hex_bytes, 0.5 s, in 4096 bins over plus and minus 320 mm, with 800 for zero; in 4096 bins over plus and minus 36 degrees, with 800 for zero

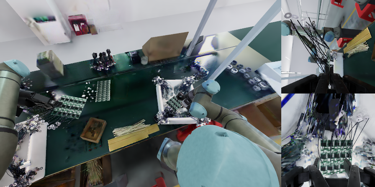R 305 710 347, -15 97 18, -62 -24 75, 58. L -406 462 220, 97 22 -11, -22 97 2, 3. Camera 779, 0 85 52, 100 0 0

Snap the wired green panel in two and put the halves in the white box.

80082B755800800800560800800800800800800FF2
